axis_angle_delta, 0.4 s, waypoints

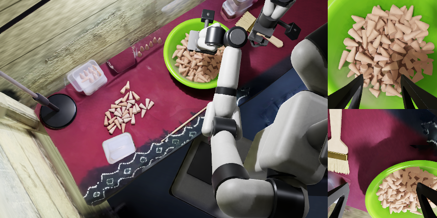R 166 -391 199, -1 -1 -100, 1 100 -1, 89. L 336 -280 152, 7 -28 -96, -96 -28 1, 50. Camera 241 249 1168, 11 -24 -96, -90 -44 1

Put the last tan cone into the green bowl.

done
